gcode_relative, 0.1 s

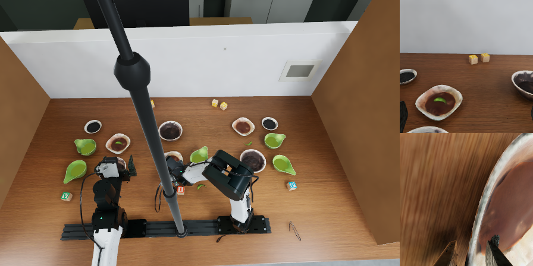R 260 32 20, 52 19 -83, 78 30 56, 18. L 242 255 191, 100 3 -8, 3 -100 2, 101. Camera -175 -49 995, 55 -4 -83, -4 -100 2

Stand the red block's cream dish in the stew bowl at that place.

T1 G91 G1 X0.7 Y1.1 Z0.8 A0.1 B-0.2 C0.0 S0.0
